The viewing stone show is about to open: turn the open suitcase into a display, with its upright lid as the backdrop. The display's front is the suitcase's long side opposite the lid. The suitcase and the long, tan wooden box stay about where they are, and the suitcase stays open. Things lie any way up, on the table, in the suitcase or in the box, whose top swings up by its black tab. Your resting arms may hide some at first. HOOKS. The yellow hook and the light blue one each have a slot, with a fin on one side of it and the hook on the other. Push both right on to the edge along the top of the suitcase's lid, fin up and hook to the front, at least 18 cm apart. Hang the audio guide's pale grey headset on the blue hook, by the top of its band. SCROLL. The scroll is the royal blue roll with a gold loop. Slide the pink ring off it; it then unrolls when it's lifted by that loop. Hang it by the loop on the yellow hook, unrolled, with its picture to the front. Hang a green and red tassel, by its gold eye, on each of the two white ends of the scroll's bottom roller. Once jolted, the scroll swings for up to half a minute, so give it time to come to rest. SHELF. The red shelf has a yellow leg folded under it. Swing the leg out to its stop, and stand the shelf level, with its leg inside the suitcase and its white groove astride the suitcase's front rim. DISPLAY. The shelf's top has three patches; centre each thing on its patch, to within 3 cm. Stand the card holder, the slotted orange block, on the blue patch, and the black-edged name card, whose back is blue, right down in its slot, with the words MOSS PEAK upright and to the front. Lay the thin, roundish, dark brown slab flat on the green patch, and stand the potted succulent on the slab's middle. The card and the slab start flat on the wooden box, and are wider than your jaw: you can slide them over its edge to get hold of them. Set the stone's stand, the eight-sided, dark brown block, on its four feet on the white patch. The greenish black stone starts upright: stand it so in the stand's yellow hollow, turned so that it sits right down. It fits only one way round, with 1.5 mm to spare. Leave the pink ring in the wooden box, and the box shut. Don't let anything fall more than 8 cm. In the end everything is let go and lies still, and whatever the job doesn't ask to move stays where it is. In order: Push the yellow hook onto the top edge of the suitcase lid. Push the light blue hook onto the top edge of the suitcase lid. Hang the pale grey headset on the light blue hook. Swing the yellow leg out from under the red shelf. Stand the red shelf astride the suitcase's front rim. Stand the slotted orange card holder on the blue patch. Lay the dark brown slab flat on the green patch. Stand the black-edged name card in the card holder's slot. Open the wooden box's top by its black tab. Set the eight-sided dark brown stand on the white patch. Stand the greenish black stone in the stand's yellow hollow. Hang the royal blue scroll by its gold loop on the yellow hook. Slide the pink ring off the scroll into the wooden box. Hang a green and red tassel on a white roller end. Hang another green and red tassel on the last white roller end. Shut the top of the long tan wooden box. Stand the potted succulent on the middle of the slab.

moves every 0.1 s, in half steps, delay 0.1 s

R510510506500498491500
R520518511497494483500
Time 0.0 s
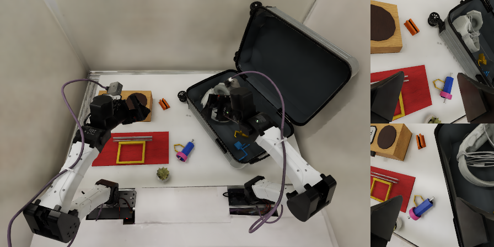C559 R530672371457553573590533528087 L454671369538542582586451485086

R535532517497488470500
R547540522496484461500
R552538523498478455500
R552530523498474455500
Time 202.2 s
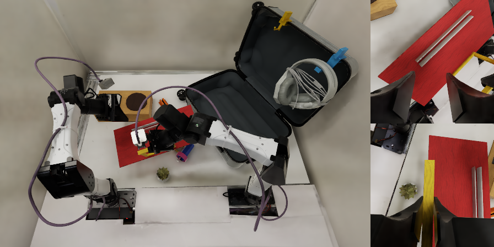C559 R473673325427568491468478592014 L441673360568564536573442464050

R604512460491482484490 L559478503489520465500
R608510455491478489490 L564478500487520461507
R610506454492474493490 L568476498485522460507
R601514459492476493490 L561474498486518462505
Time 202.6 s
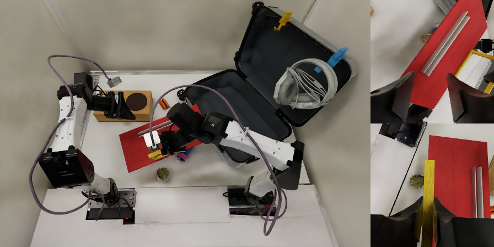C559 R484669321427567485461478589014 L449674362579556526562432461056

R605510459495476498490 L564476499485520460500
R603506455498472504490 L569478496481522458500
R590514460497476502490 L559476494484518463500
R586512465499476507490 L563480494481520462500
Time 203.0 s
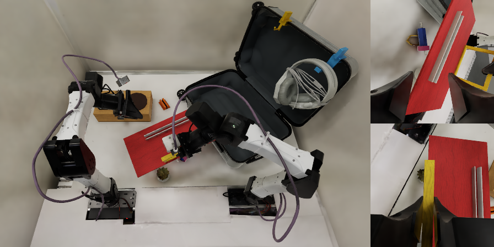C559 R496665317425563480455473585014 L457675363587547513548421462056

R580514466502476512490 L569480488477522460500
R578522472504478516490 L575484483475524459500
R573522475505482518490 L573488479471524461500
R557522475503482517490 L561486477474520466500
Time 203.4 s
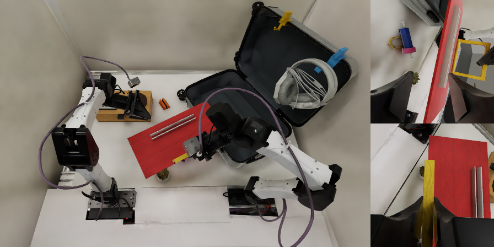C559 R507663316420556480454463581014 L467677362593536498534412466056

R535524476498484508490 L549482477477516472500
R516528479494486501490 L538482478482512476500
R508532482492486498490 L530480481484510479500
R507534484490490494490 L526480481486508480500
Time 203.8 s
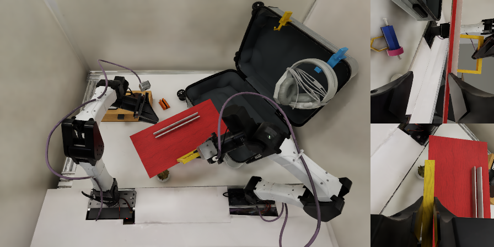C559 R510662315417551479454457578014 L474678360595530488525408470056

R507534484490490494490 L522482483485506481500
R508532486490492494490 L521482484486506483500
R507530489490494494490 L521484484486506483500
R507520492493496495490 L520488482484506484500
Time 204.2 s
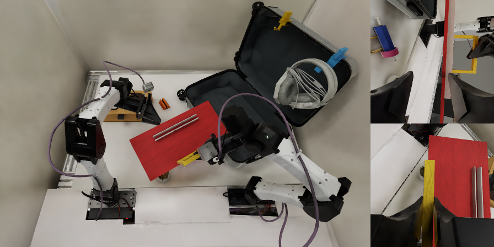C559 R510665314418552476452460578014 L477679359595526484521406473056

R505510493496498498490 L516486484487504485500
R502504495 L511482487488502486500
L506480490490500487500
L504482491490500487500
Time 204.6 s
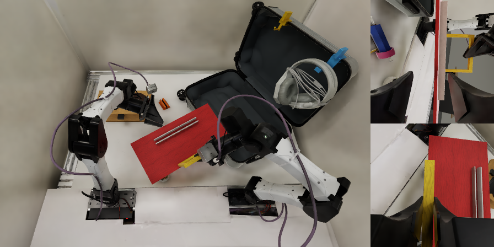C559 R511666313419552474450462578014 L479679358595525481519406473056

L504482491490500487500
L502482492489500488500
L502484492490500490500
L502488495492500493500
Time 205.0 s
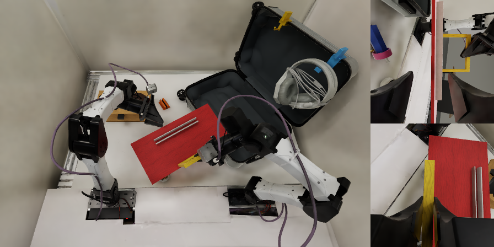C559 R511666313419552474450462578014 L479678357596521480516404477056

L501490497
L500494500
hold
hold
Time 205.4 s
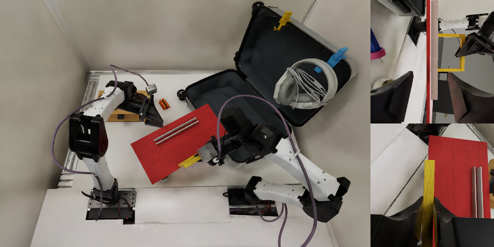C559 R511666313419552474450462578014 L479677356596518480514403479056

hold
hold
hold
hold
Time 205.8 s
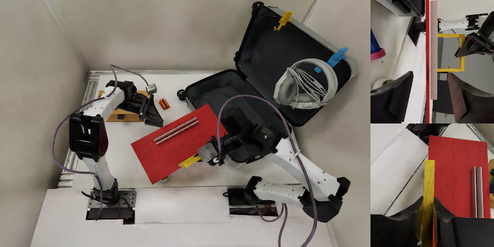C559 R511666313419552474451462578014 L479676357596518480514403479056

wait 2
L504506500503500501500
L512512500505500502500
L523514496507500501500
L532516491
L536508487
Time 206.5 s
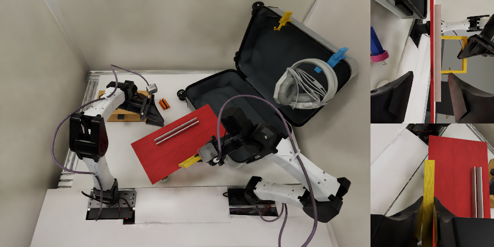C559 R511666313419552474451462578014 L481680357596518480514403479056

L535496489506500499500
L529494495506498499500
L523496496506498499500
L521496497504496500500
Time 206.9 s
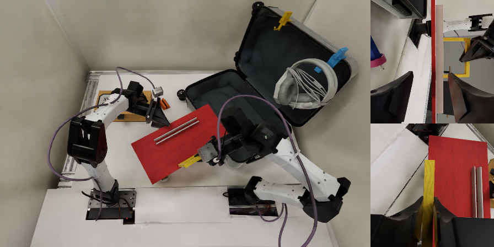C559 R511666313419552474451462578014 L486680356596518479513403478056

L520496495
L521496493
L518494495507498501500
L513496495506498503500
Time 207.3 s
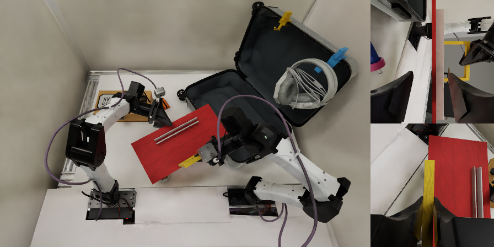C559 R511666313419552474451462578014 L489681356597517480512403478056

L507496496506498503500
L503498494506498503500
L502498495506496503500
L502498495506496503500
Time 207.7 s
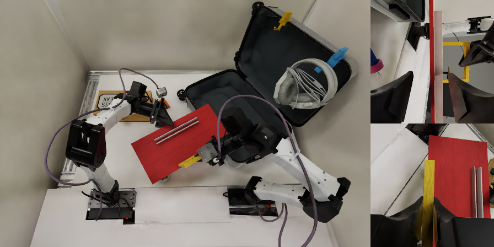C559 R511666313419552474451462578014 L490680356596516479512403478056

L501498493506496503500
L500498496506498503500
hold
L501504502
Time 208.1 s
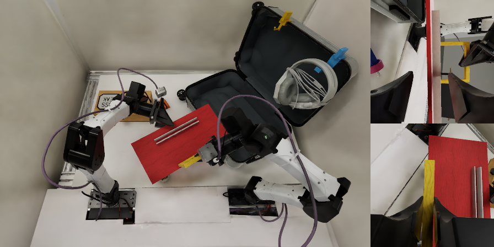C559 R511666313419552474451462578014 L490679355597518481513404476056

L501506502
hold
hold
L500502500500500500460
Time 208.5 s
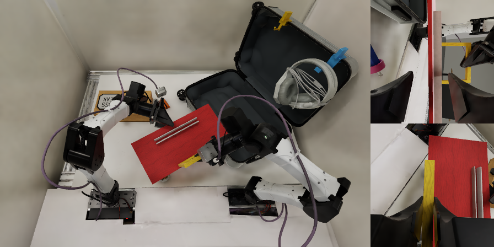C559 R511666313419552474451462578014 L490680355597519482514404476056

L500502500500500500460
L500502500500500500460
L500502500500500500481
L500502500500500500487
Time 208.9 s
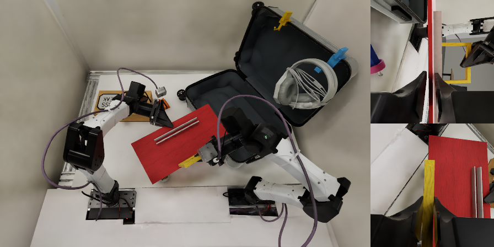C559 R511666313419552475451462578014 L490680355597519482514404476007

L500502500500500500493
L500502500500500500493
L500502500500500500494
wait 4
R502500495505498504490
R503502489508498507490
R504502491508498507490
R505500488512498509490
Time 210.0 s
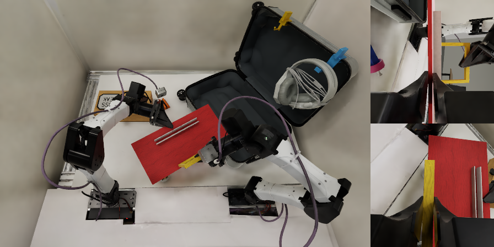C559 R512667313418552475451459577014 L490680355596519481514404477007

R505498488515498510490
R501496490512498509490
R501490493509498508490
R499488494505498504490 L498500504
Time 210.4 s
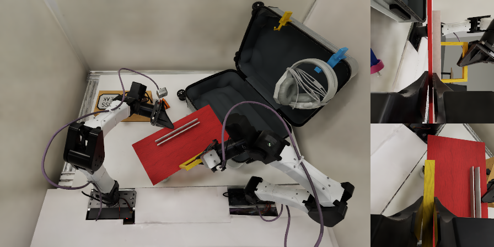C559 R512668312417551478452455575014 L490680355596518480513404476006

R499490494503498505490 L496500505
R499490494503498505490 L496500505
R499490494503498505490 L497500502
R499490494 L497500502
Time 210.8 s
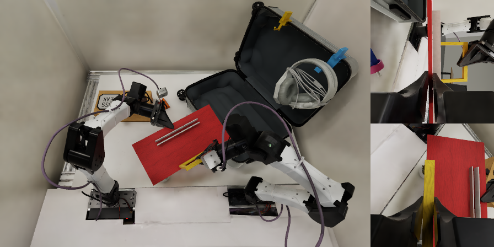C559 R512668312417551479453454575014 L490680355596518480513404476006

R499490494 L497500502
R499490494 L497500502
R499492494 L498500504
R500492496 L498502504
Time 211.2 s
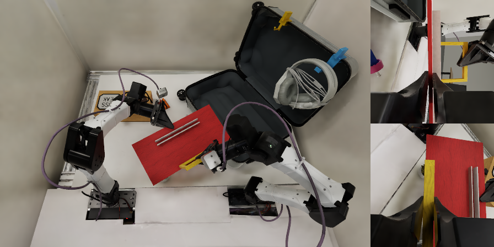C559 R512668312416550479453453575014 L490680354596518480513404476006

R502494495 L498502504
R502496495 L498502504
R502496495 L498502504
R502496495500496500520 L498502504
R502498495500496500520 L498502504
